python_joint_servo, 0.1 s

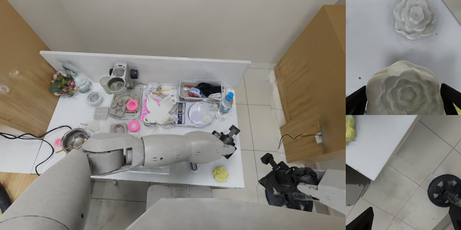R joints -12 -81 77 115 -64 -29 -16, 213 -370 126, 13 10 -99, 57 -82 -1, 89. L joints 37 13 -94 -83 86 39 -48, 365 -180 90, 23 -20 -95, -69 -73 -2, 84. Torso joints -88. Base. Head 0 66. Camera 160 60 935, 40 0 -92, 1 -100 1
right.servo_j([-0.203, -1.414, 1.343, 2.003, -1.117, -0.509, -0.284])
right.gripper.move(0.089)
left.servo_j([0.649, 0.222, -1.637, -1.443, 1.498, 0.680, -0.845])
left.gripper.move(0.084)
torso.move(-0.088)
base.move(0.000, 0.000, 0.000)
head.move(0.000, 1.157)

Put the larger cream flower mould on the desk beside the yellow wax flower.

right.servo_j([-0.193, -1.442, 1.338, 1.993, -1.188, -0.469, -0.295])
right.gripper.move(0.090)
left.servo_j([0.645, 0.161, -1.667, -1.380, 1.485, 0.692, -0.816])
left.gripper.move(0.044)
head.move(0.000, 1.158)
